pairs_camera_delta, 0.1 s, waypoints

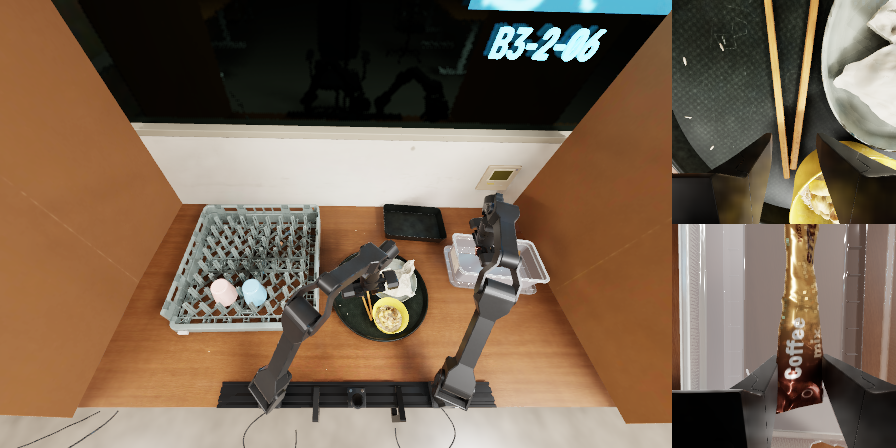R 529 101 924, 27 58 77, -8 81 -58, 23. L 110 240 878, 4 63 78, 98 -18 9, 30. Camera 901, 2 -63 -78

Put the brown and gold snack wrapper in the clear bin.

R: position x=-2 y=+10 z=+19 rotation rx=-0.3 ry=+0.0 rz=+0.2 grip=-11 | L: position x=+0 y=+9 z=+12 rotation rx=+0.2 ry=+0.1 rz=-0.4 grip=+8
